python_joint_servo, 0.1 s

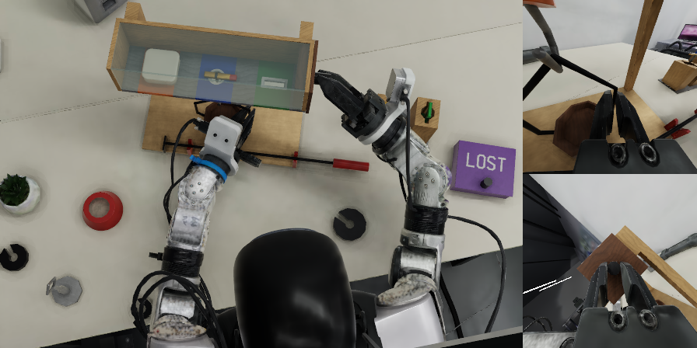R joints -33 -20 -22 1 81 47 30, 351 -102 234, 61 68 41, 68 -19 -71, 16. L joints -32 10 -12 5 -9 20 -16, 382 0 69, 78 -59 -21, -60 -80 0, 4. Camera -5 42 1085, 27 -4 -96, -16 -99 0
right.servo_j([-0.573, -0.342, -0.381, 0.017, 1.417, 0.825, 0.517])
right.gripper.move(0.016)
left.servo_j([-0.550, 0.173, -0.210, 0.088, -0.156, 0.343, -0.284])
left.gripper.move(0.004)

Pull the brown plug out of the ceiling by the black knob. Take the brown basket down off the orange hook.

right.servo_j([-0.545, -0.408, -0.425, 0.041, 1.455, 0.867, 0.565])
right.gripper.move(0.000)
left.servo_j([-0.530, 0.188, -0.204, -0.045, -0.171, 0.452, -0.274])
left.gripper.move(0.000)
